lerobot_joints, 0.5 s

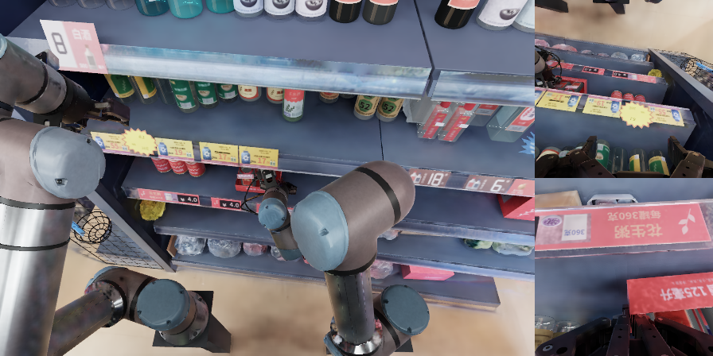R joints 124 -65 135 -203 -120 33, 454 4 -259, 78 -8 -62, 15 99 6, 4. L joints 75 -128 92 -82 -83 -14, 305 389 197, 48 0 -88, -2 100 -2, 87. Camera -147 22 656, 56 3 -83, 2 -100 -2
{"right_j1.pos": 123.7, "right_j2.pos": -64.8, "right_j3.pos": 134.9, "right_j4.pos": -203.4, "right_j5.pos": -119.5, "right_j6.pos": 32.7, "right_grip.pos": 4, "left_j1.pos": 75.1, "left_j2.pos": -127.9, "left_j3.pos": 92.5, "left_j4.pos": -81.9, "left_j5.pos": -83.2, "left_j6.pos": -13.9, "left_grip.pos": 100}

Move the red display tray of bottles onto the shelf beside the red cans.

{"right_j1.pos": 123.4, "right_j2.pos": -63.0, "right_j3.pos": 134.6, "right_j4.pos": -205.3, "right_j5.pos": -119.3, "right_j6.pos": 32.5, "right_grip.pos": 0, "left_j1.pos": 75.1, "left_j2.pos": -127.9, "left_j3.pos": 92.5, "left_j4.pos": -81.9, "left_j5.pos": -83.2, "left_j6.pos": -13.9, "left_grip.pos": 100}
